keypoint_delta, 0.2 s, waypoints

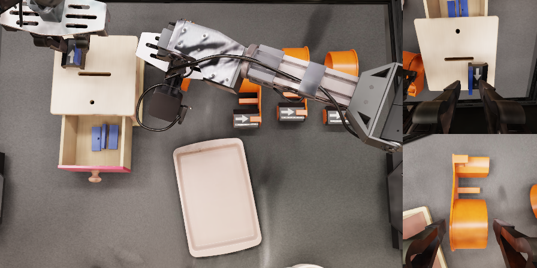R -24 762 260, -3 98 18, 96 8 -28, 62. L -203 660 253, 0 100 -1, -100 0 5, 28. Camera 833, 2 99 16, 100 -2 0

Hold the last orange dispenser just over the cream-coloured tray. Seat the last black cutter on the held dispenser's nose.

R503502505540503489460496511 L498514500496501501505501501
